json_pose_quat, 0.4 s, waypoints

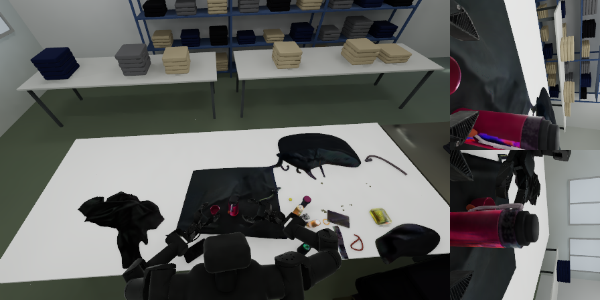R 455 -133 144, 42 88 -20, 90 -43 0, 108. L 484 57 113, 77 -60 -22, -61 -79 0, 93. Camera -72 -8 1350, 65 -2 -76, -6 -100 -2
{"right": {"position": [0.455, -0.133, 0.144], "rotation": [0.336, -0.657, -0.413, -0.534], "gripper": 0.108}, "left": {"position": [0.484, 0.057, 0.113], "rotation": [0.202, 0.739, -0.254, 0.590], "gripper": 0.093}}

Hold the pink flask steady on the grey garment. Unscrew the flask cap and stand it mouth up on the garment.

{"left": {"position": [0.480, 0.060, 0.122], "rotation": [0.202, 0.740, -0.253, 0.589], "gripper": 0.094}}
